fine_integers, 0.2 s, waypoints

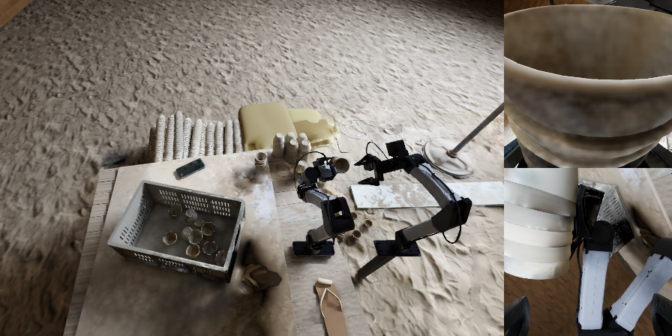R 230 33 322, -11 95 -29, -55 -30 -78, 89. L 304 119 287, 40 -91 7, -75 -37 -55, 68. Camera -426 542 1255, 59 -2 -81, -2 -100 2
22994,3251,32198,-18325,4728,5087,8887,30438,11939,28727,12269,-14524,19455,6777

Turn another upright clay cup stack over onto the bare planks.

20480,2638,34845,-17778,5171,6259,9024,27465,10080,30320,11004,-15355,20097,6534
